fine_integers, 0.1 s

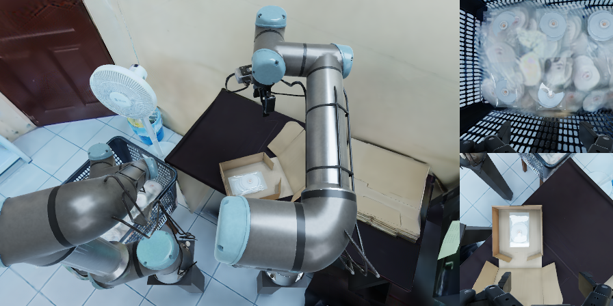R 433 -117 402, 0 0 -100, 96 28 0, 87. L 228 462 21, -23 7 -97, 83 -51 -23, 88. Camera -181 -35 1064, 54 3 -84, 2 -100 -2
43273,-11673,40158,-18815,-25128,56,8721,22774,46190,2107,-25750,-14494,2423,8750

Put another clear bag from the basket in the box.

43271,-11672,40155,-18820,-25136,46,8715,22782,46615,-8913,-25760,-14351,2393,8760
